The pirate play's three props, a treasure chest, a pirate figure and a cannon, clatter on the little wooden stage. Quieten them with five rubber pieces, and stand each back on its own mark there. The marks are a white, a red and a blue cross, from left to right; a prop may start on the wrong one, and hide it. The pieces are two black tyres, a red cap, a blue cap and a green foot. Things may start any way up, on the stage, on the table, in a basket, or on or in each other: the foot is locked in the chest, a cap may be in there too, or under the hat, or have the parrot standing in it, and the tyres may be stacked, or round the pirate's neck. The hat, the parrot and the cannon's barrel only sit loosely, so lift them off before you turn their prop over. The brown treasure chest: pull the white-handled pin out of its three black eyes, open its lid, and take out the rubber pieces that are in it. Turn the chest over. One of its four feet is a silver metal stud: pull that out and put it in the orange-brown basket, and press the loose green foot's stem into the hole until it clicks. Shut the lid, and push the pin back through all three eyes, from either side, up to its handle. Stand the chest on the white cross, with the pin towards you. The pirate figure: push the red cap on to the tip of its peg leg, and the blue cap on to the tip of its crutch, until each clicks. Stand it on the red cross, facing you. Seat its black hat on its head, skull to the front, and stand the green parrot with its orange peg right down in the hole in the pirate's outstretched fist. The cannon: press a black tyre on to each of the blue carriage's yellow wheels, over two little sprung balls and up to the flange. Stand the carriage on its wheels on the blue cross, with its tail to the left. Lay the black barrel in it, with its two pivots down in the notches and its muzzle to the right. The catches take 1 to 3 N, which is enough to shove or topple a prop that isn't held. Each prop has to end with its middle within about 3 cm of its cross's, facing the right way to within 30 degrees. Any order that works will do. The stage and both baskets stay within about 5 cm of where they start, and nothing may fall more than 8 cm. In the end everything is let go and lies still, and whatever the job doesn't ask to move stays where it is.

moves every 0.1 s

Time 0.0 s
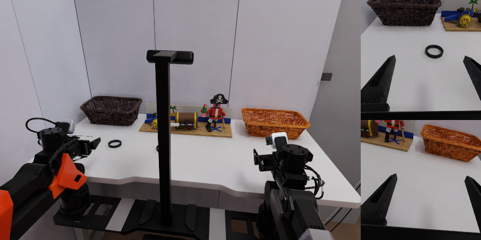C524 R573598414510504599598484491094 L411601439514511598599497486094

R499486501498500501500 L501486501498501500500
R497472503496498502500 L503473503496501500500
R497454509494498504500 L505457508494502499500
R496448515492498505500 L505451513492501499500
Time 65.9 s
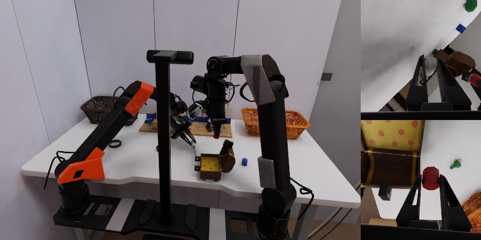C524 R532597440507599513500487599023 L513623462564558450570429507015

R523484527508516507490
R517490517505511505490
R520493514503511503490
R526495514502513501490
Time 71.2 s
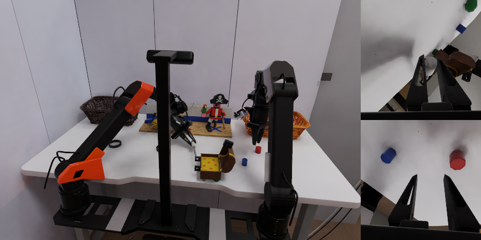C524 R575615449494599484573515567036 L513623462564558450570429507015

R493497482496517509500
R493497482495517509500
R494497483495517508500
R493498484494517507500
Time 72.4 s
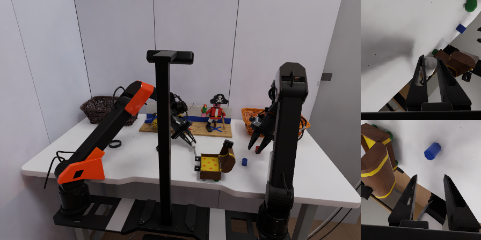C524 R566614433451584478587550496036 L513623462564558450570429507015

R492496487490516506500
R492497488489516506500
R491497488489515506500
R492496489489515507500
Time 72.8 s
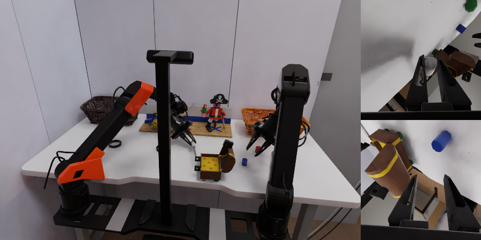C524 R563613429439576478578554470036 L513623462564558450570429507015

R492496489488514507500
R492496489488514506500
R491496490487514506500
R491495490487514507500
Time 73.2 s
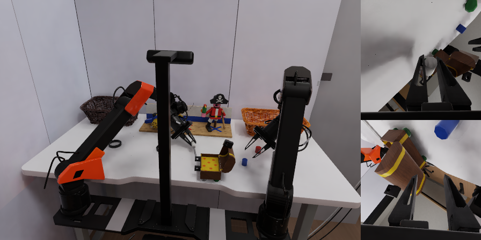C524 R560611426428567480565554447036 L513623462564558450570429507015

R491495491487514507500
R491495491486513507500
R491495492486513507500
R491495493485513507500
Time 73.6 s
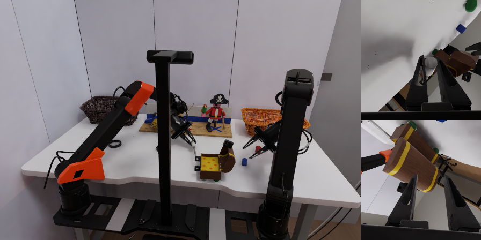C524 R556609423419556483548548427036 L513623462564558450570429507015

R492494493485512508500
R492494494485512508500
R492494495485512508500
R491493495485511508500
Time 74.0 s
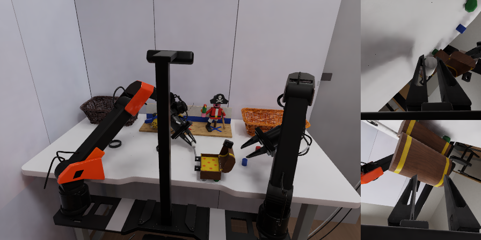C524 R553607422411544487530536412036 L513623462564558450570429507015

R491492496484511508500
R492493496484511508500
R493493497484511508500
R492492498484511509500
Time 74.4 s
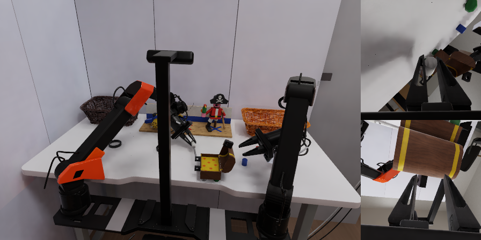C524 R550604421405532494513519403036 L513623462564558450570429507015

R492491499484511509500
R492492499484510508500
R492493500488508506500
R492495500492505505500
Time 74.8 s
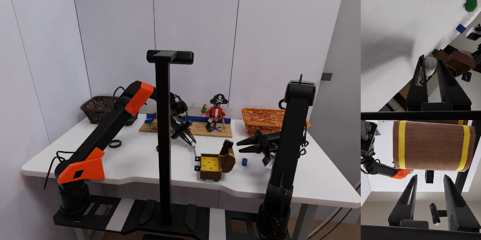C524 R547601421402521502499503400036 L513623462564558450570429507015

R492496499494503504500
R494497499496502502500
R497498499
hold
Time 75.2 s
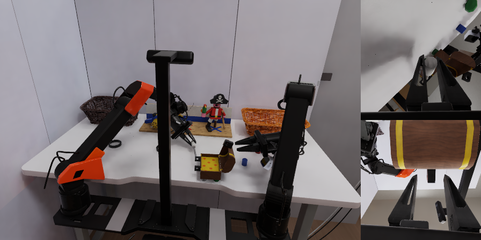C524 R546600421402519504496498400036 L513623462564558450570429507015

hold
hold
R494498499500502500500
R491497499500504500500
R490496497501503499500
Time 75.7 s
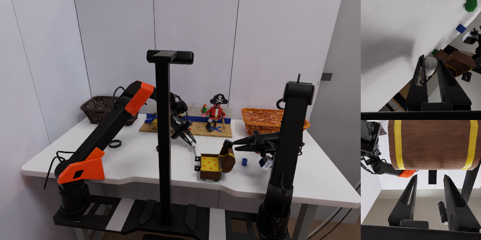C524 R544600421402518507492496400036 L513623462564558450570429507015

R492496497501502499500
R492497498
R492498499
R491498499
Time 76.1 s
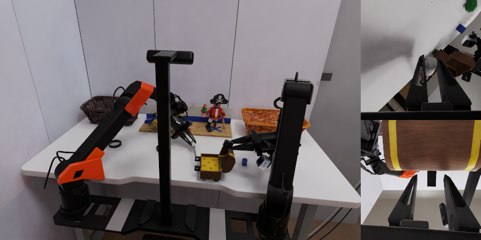C524 R541599421402519509490495401036 L513623462564558450570429507015

R493498499
R497499498502500499464
R499499499502500499464
R500499499501500500479
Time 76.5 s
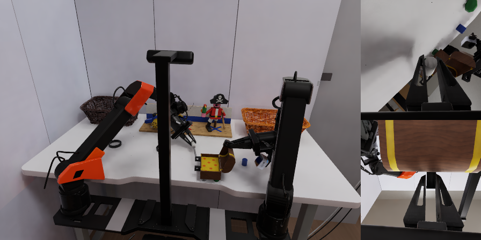C524 R540599421402519509491497401012 L513623462564558450570429507015

R500500500501500500489
R500500500500500500489
R500500500500500500489
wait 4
R497499500500500495490
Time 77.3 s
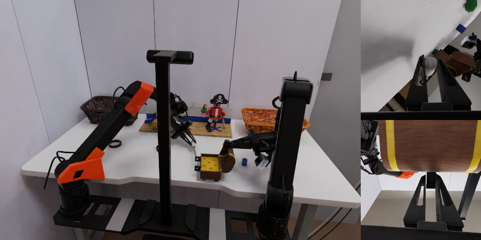C524 R540598421402519510489495401012 L513623462564558450570429507015

R493498500499500490490
R490498497502497485490
R489499496504496482490
R488498497504497480490
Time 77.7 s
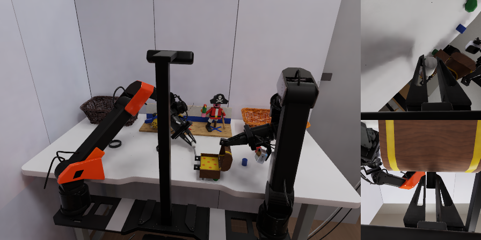C524 R536597422407536509488494401012 L513623462564558450570429507015

R487498497504497479490
R487499497504497479490
R487499498503498479490
R486500499502499480490
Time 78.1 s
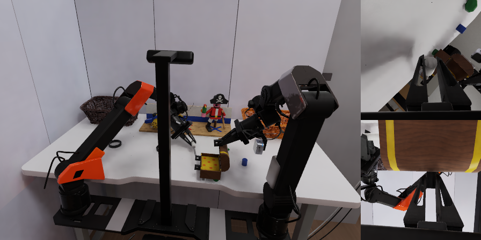C524 R531598422421561508488497401012 L513623462564558450570429507015

R486500500501498480490
R486501500501498481490
R486502500500498481490
R486503500499498481490
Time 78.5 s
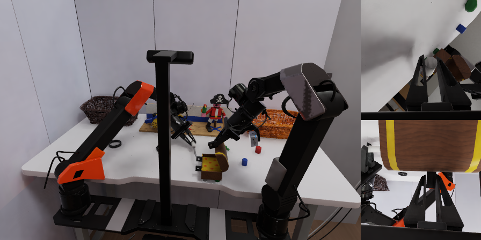C524 R527599422442581507487499401012 L513623462564558450570429507015

R485504501499498481490
R485506502499498481490
R485507502499498481490
R486508502498499481490
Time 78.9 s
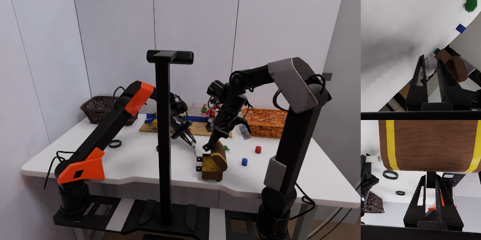C524 R522602422465594505487500401012 L513623462564558450570429507015

R486509502498499481490
R487511502498499480490
R487512502498499480490
R488514502498499480490
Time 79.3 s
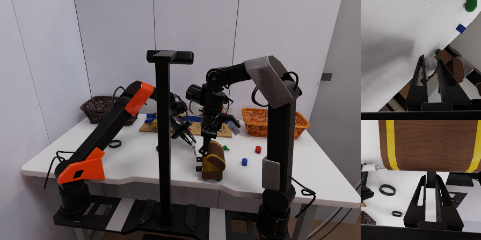C524 R519605422491600502487501401012 L513623462564558450570429507015

R490514502498499480490
R492510501498499487490
R493509501498499489490
R496509501499500489490
